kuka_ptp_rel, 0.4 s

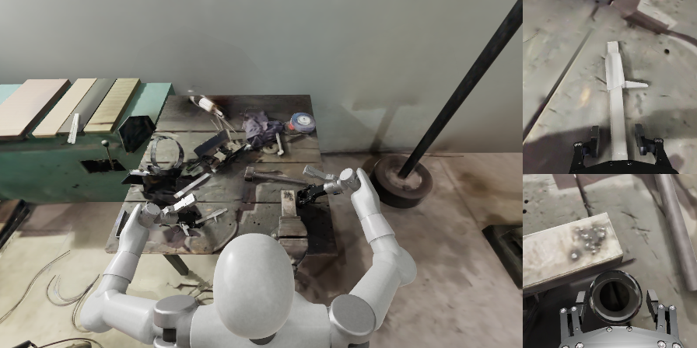R joints 66 43 -59 -60 24 24 71, 571 -190 81, 20 63 -75, 95 -30 0, 71. L joints -34 62 38 -80 -27 21 -62, 473 308 16, 33 -59 -74, -88 -47 -1, 44. Camera -87 -14 1081, 62 2 -79, 2 -100 -2

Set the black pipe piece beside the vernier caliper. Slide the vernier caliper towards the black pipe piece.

R: PTP_REL {A1 1.75, A2 0.30, A3 -4.43, A4 0.29, A5 3.54, A6 -0.91, A7 -2.09}
L: PTP_REL {A1 -1.86, A2 1.01, A3 3.13, A4 0.04, A5 -1.93, A6 -0.59, A7 1.13}
L: GRIP(44.3)
